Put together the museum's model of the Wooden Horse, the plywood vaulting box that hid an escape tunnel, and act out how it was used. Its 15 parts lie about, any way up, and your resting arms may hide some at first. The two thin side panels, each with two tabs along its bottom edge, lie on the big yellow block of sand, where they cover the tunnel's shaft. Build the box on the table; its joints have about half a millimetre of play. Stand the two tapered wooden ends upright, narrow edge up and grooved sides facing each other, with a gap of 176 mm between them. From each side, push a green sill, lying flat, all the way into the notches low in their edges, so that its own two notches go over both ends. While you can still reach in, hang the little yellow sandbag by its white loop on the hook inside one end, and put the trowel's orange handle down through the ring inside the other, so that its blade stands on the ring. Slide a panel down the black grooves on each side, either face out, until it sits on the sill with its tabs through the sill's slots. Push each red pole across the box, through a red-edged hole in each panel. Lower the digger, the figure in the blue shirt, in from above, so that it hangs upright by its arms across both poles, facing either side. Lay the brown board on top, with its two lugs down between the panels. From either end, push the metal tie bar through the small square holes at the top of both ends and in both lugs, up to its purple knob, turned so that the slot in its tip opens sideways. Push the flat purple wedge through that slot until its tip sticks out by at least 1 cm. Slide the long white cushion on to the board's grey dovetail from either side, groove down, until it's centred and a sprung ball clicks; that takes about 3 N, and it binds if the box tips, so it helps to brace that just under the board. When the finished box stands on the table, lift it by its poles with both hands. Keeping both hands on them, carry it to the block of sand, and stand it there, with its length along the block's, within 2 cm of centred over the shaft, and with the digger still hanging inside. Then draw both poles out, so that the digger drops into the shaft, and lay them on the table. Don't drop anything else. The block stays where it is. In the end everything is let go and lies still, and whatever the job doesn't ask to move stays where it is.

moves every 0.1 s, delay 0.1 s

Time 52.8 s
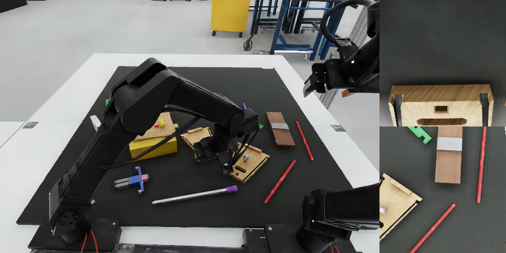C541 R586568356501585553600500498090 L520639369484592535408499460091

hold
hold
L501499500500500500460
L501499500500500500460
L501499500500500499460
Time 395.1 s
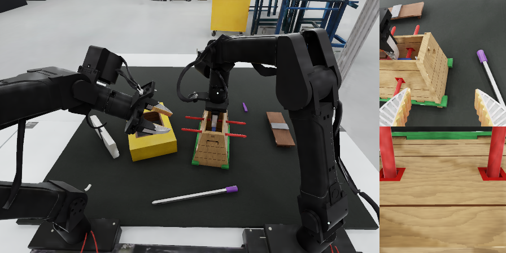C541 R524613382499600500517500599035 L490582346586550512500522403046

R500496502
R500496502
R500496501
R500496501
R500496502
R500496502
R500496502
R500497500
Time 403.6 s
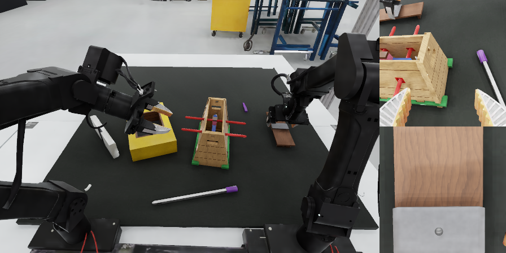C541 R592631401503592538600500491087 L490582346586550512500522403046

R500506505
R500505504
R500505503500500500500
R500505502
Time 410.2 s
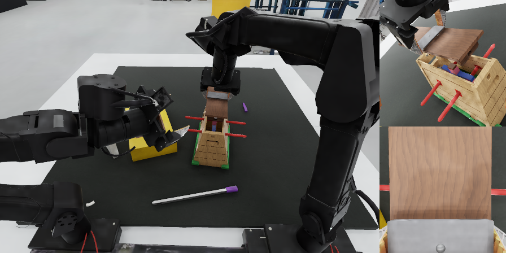C541 R523589385500592538599505486064 L495574347570526567551548428090

R500504498501503495490
R504505499501502495490
R508506500501502495490
R510507501501502495490
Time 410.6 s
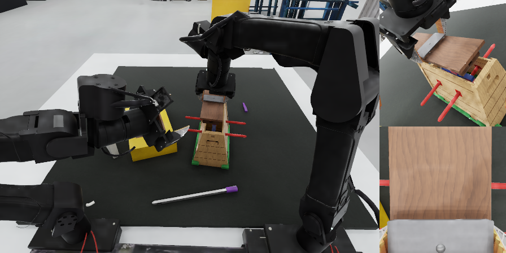C541 R521590384501593537599505485064 L495574347570526567551548428090

R509509501501501495490
R510512499501501495490
R512515498500501494490
R512512497500501494490
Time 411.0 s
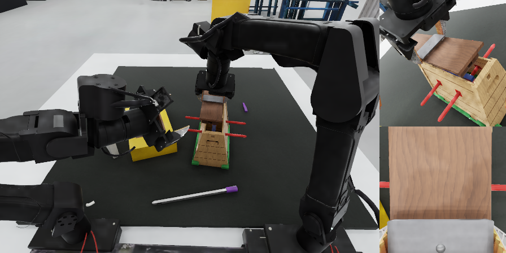C541 R520592384501593538599505485064 L495574347570526567551548428090

R511506499501501495490
R511504499501501495490
R511505498501501495490
R511505498500501495490
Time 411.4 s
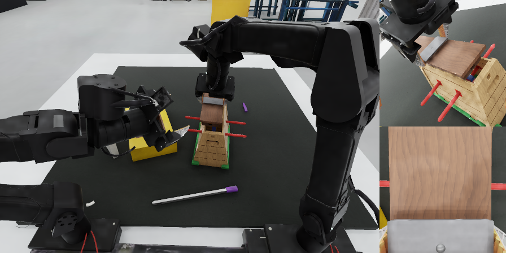C541 R521593384501593537599505485064 L495574347570526567551548428090

R511505498500501495490
R510502498501501496490
R508500499501501497490
R505498500
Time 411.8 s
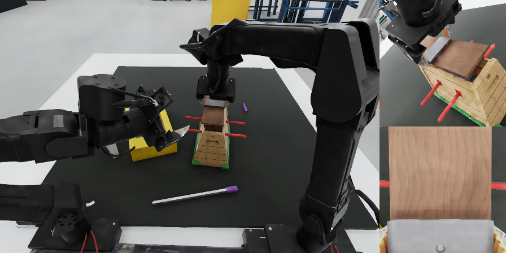C541 R522595383505593537599501484064 L495574347570526567551548428090

R503495501
R502495500
R501495500
R501495500
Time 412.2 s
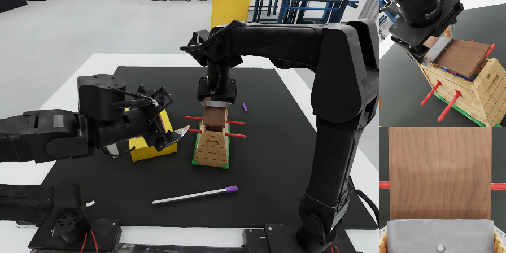C541 R523595383506593537599500484064 L495574347570526567551548428090

R501495500
R500496500
R500497500
hold
hold
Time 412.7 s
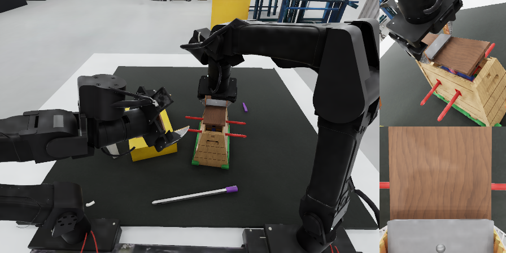C541 R523594383506592538599501484064 L495574347570526567550548428090

hold
R500502500
R500503501
R501505501
R501507501
R502507501499500499490
R501506501
R501504502
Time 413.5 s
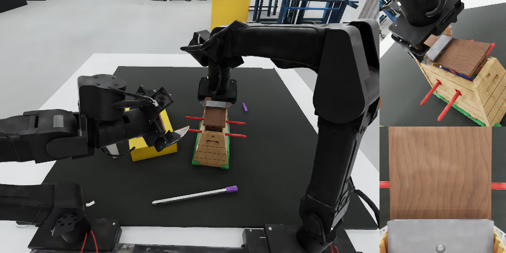C541 R523595383506592538599500484064 L495574347570526567550548428090

R501504501
R501504501
R501504502
R501504502
R501504501
R501504501
R501504501
R501503501
R501502501
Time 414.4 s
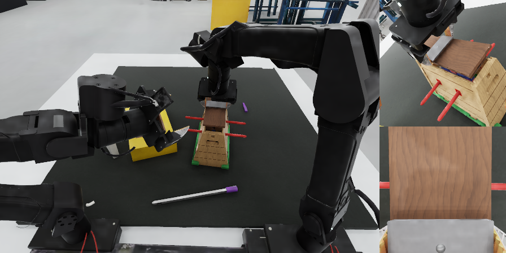C541 R523596383506592538599500484064 L495574347570526567550548428090

R501502501
R500502500
R500502500
R500502500
R500502500
R500502500
R500502500
R500502500
R500502500
R500502500
hold
R500502500
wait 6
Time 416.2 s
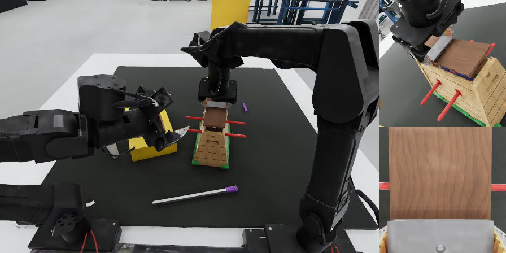C541 R524596384506592538599500484064 L495574347570526567550548428090

hold
R499502500
R498504500501500501490
R498506500
R497508499
R497504500
R497502500
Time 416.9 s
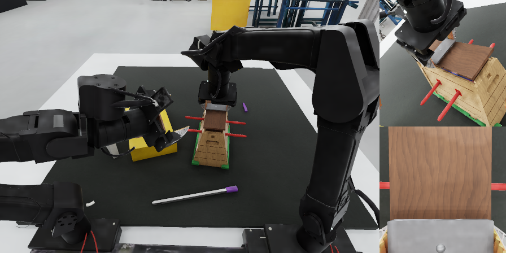C541 R524599383507593537599500484064 L495574347570526567550548428090

R497500499
R498499499
R498498499
R498498499
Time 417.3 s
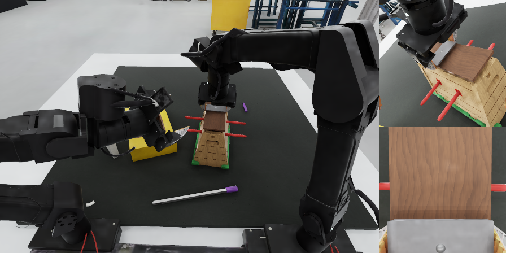C541 R524600384506592538599500484064 L495574347570526567550548428090

R498498498
R498498499
R499497499
R499496499
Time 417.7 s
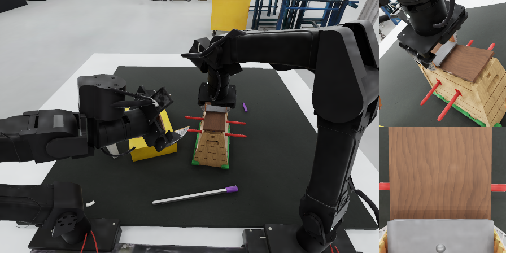C541 R524600384506592538599500484064 L495574347570526567550548428090

R499496499
R499496499
R499496499
R499496500
R499497500
R499497499
R500497500
R500497500
R500497499
R500497500
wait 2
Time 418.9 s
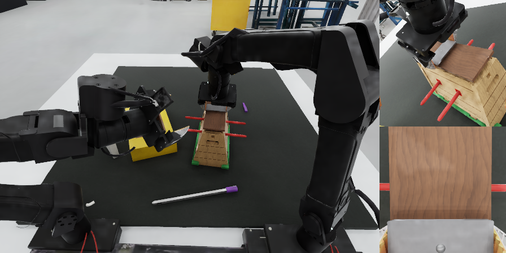C541 R524599384506592538599501484064 L495574347570526567550548428090

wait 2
R500503501
R500506501
R500509501
R500512501499500499490
R500510502
R500510501
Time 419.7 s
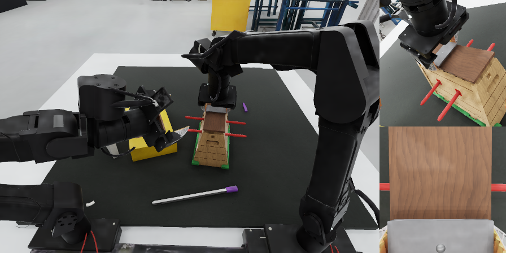C541 R524600384506592538599501484064 L495574347570526567550548428090

R501511501498500499490
R501510500
R501508501
R500508501
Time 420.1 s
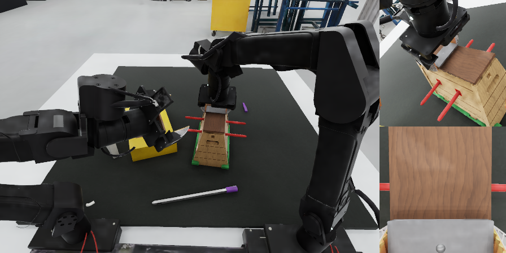C541 R524601384506592538599501484064 L495574347570526567550548428090

R500508501
R501508501
R501508501
R501508501
R501508500
R500508500
R500506500
R500504500
hold
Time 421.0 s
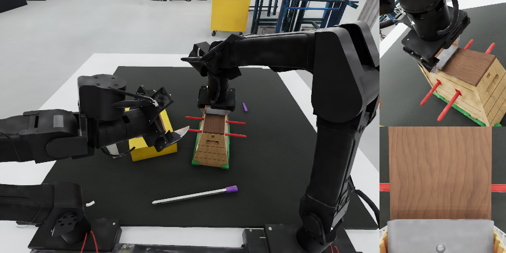C541 R524603384506592537599500484064 L495574347570526567550548428090

hold
R499501499499500500527
R500501499499500500527
R500501499499500500524
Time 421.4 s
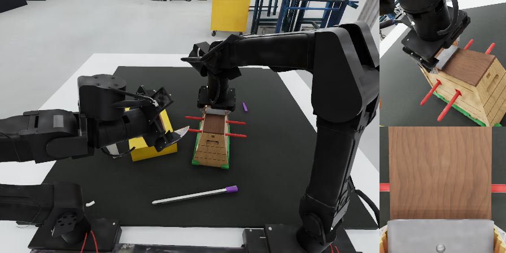C541 R524603384507593537599500484077 L495574347570526567550548428090

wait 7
R499492495
R499485489499500499500
R499475486
R498466485
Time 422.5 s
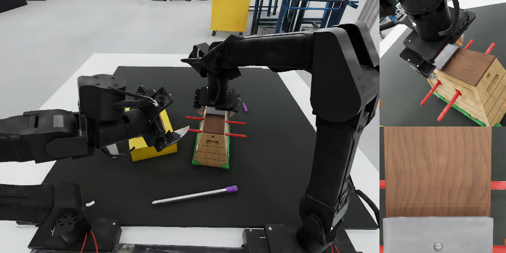C541 R524603383507593535599498484089 L495574347570526567550548428090

R495464488502499501500
R496468490503498502500
R501472488502493501460
R504471487503487501460
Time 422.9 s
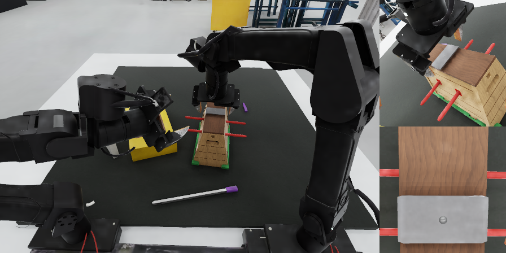C541 R523599380508594534599497485080 L495574347570526567550548428090

R505468481502480501468
R508470476501475501489
R511476472499472499494
R512481470498470498500
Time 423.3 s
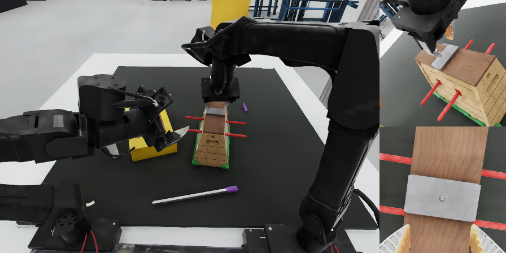C541 R523592376500593536600499502040 L495574347570526567550548428090

R512482472498470498500
R513482472498470498500
R513482472499470498500
R512482470499469498500
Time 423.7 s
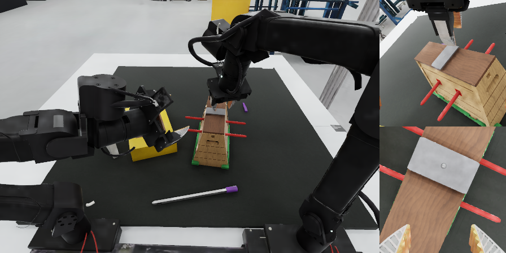C541 R526587370493594533596497529040 L495574347570526567550548428090

R512483470498469499500
R512482470498469499500
R511486471499470499500
R510488471500469499500
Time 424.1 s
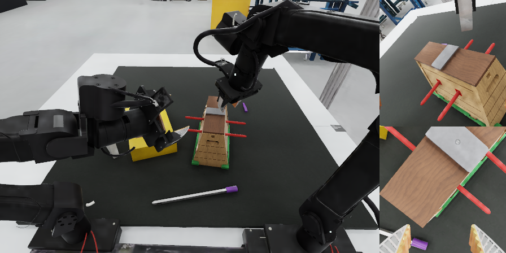C541 R529583363486595528584496554040 L495574347570526567550548428090

R508499473500469500500
R507508475501469500500
R506519475500469500500
R504524477501469501500
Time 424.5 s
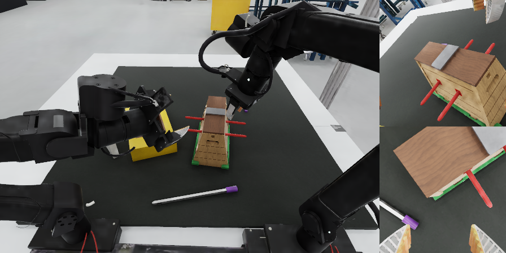C541 R532585356482596521566496575040 L495574347570526567550548428090

R502524480503470502500
R501524482504470504500
R500523483505469504500
R500524484505469504500
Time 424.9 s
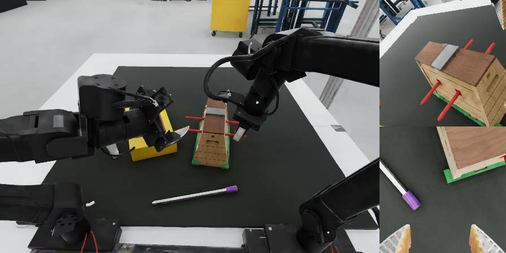C541 R536596348480597511544499590040 L495574347570526567550548428090

R499525485504469504500
R499525485504470504500
R500526485504470505500
R500526484504470505500
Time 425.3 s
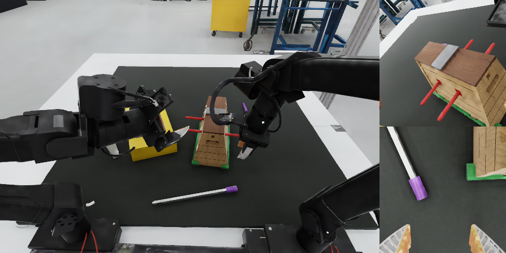C541 R538607342479598503517501599040 L495574347570526567550548428090

R498526485504472505500
R496524487504474505500
R495515493504481505500
R493514496504486505500
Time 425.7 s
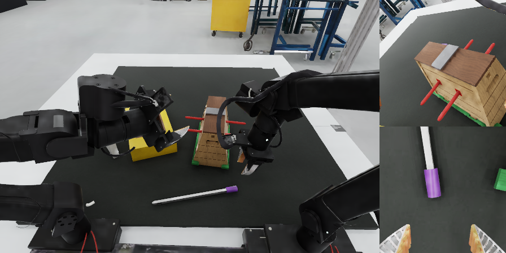C541 R540617337479598497493502600040 L495574347570526567550548428090

R491515497503490505500
R492516496502493504500
R491516495501495503500
R490513496501496503500
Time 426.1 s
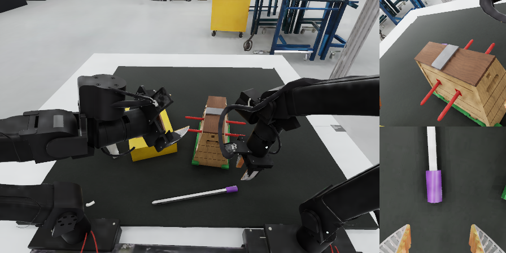C541 R539622336478597498485499599040 L495574347570526567550548428090

R491512496500497503500
R493510497500498503500
R494509497499499503500
R494508494499499502500
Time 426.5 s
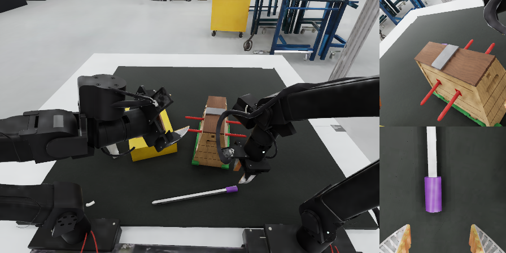C541 R538625336478597498484498599040 L495574347570526567550548428090

R495509492498498502500
R495508491498499502500
R496505493
R496503494
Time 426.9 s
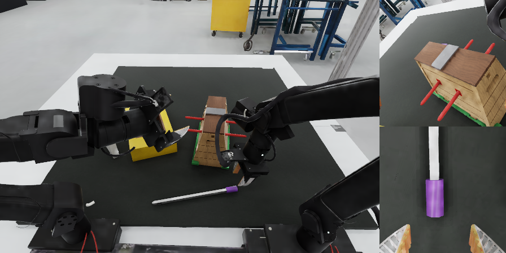C541 R538628336478597497483499598040 L495574347570526567550548428090

R496502495
R496502494
R496502493
R497501494
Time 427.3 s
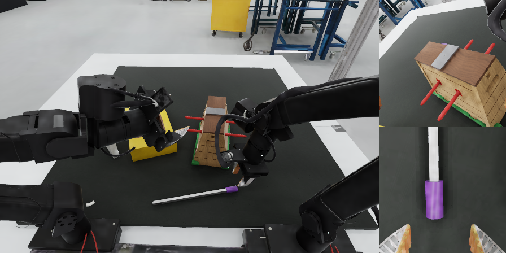C541 R538628335477597497483499598040 L495574347570526567550548428090

R497500496
R498499499
hold
hold
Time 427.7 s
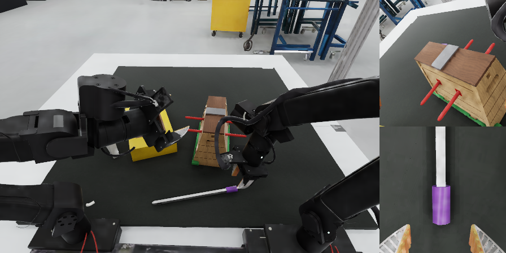C541 R537629334476597496483500598040 L495574347570526567550548428090

hold
hold
R498504502
R495509504502500501500
R494516503
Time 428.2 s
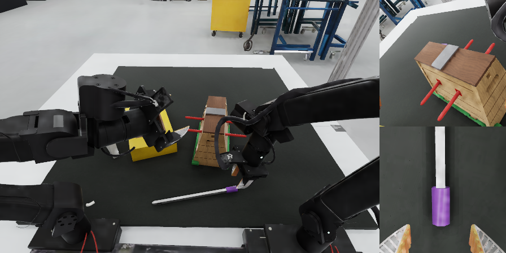C541 R536629334476597496483500598040 L495574347570526567550548428090

R494519502
R495518503
R495514504
R496512504
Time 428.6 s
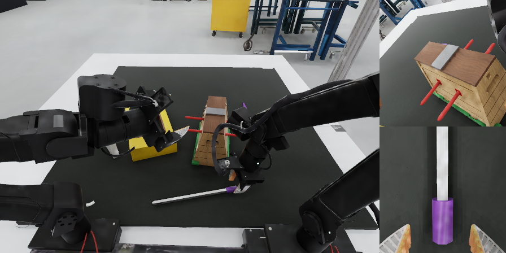C541 R535633333475597496482500598040 L495574347570526567550548428090

R497511503
R498511502
R499508502500500499500
R500508500
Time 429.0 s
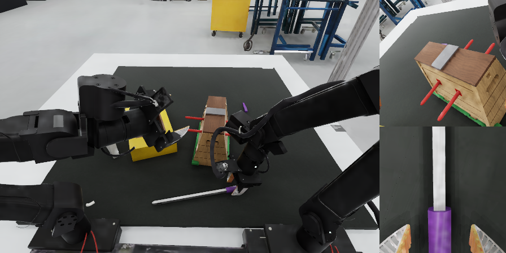C541 R534637334475597497482499598040 L495574347570526567550548428090

R501508499499500498500
R501507499
R502505500
R502504501
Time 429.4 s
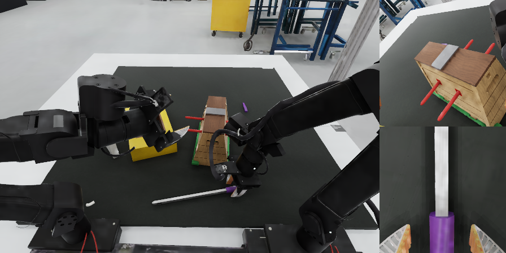C541 R534638333475597496482499598040 L495574347570526567550548428090

R502503501
R502503500
R502503500
R502503500
R502502501
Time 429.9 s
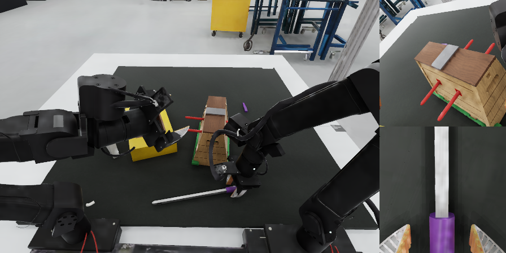C541 R534639333475597496482500598040 L495574347570526567550548428090

R502501501
hold
hold
hold
R501500501500500499460
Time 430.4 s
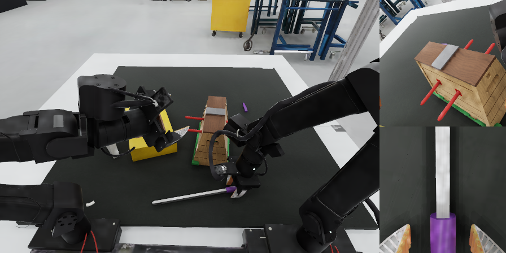C541 R534639333475597495482500598040 L495574347570526567550548428090

R501500501500500499460
R501500501500500500482
R501500500500500500485
R501500500500500500485
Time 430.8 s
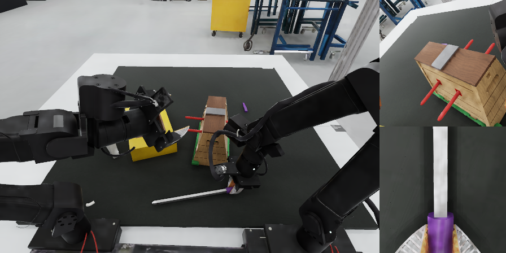C541 R534639333476597496482500598015 L495574347570526567550548428090

R501500500500500500485
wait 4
R502491496498500499490
R505482493497500497490
R504469493497501497490
R503457495498502498490
R495451495500507500490
R490452489500512501490
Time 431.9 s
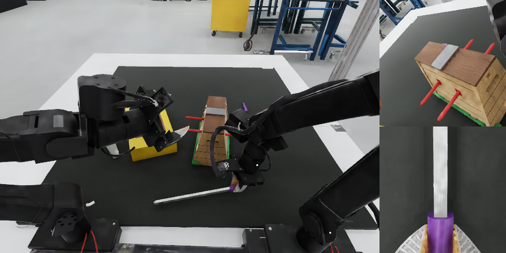C541 R536633332479597494483502599015 L495574347570526567550548428090

R485460475499518500490
R482465468499524500490
R486473474499522500490
R485474477500525501490
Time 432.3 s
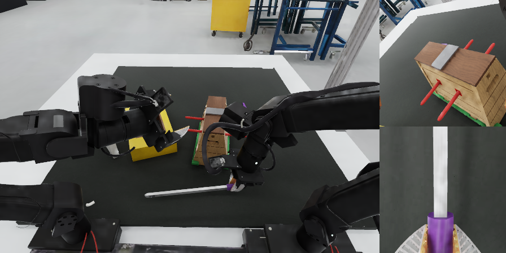C541 R531623324479598497494502600015 L495574347570526567550548428090

R483473477502528502490
R480472477503525503490
R479469476503526504490
R479469477503529504490
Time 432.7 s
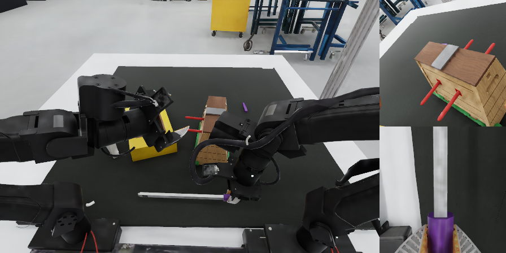C541 R527619314481598501511501599015 L495574347570526567550548428090

R478469475503528504490
R477468474503528505490
R478469474503529505490
R480472476503528504490
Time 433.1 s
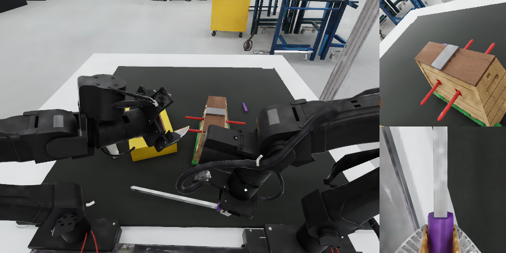C541 R521612303481598506529500596015 L495574347570526567550548428090

R480473475503528503490
R479473474503528504490
R480474476502525504490
R481475477502527505490
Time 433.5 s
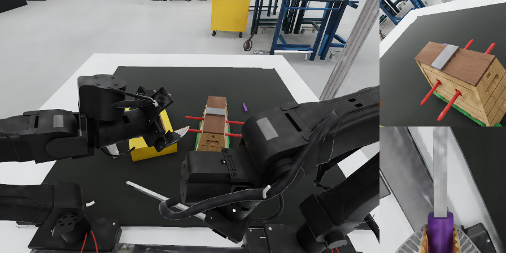C541 R515607292483598511547498588015 L495574347570526567550548428090

R482477480502529504490
R486482487503530504490 L501499499500501499500
R490488496503531504490 L502497499501501499500
R496493506503532504490 L504500499506505501500
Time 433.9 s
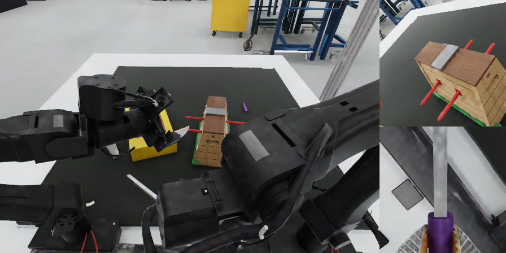C541 R510603285484598515563499578015 L495574347570526567550548428090

R497494510503532503490 L507502499511509503500
R497495509504532503490 L509508498517514506500
R497495509504532503490 L510511497520517508500
R497495510504532503490 L512511496523519508500
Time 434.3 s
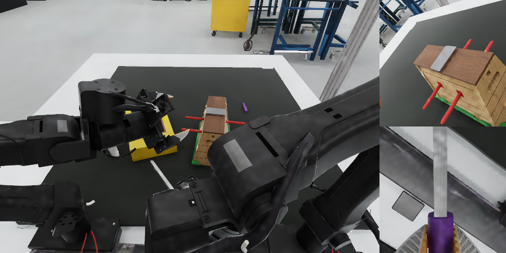C541 R510605286490598520585497553015 L496577347573524564543556430090

R498495511504531503490 L514510495524521508500
R498495511504531503490 L514510494525521508500
R499496511504531503490 L514511494525521509500
R499496512504531502490 L514512493525522509500
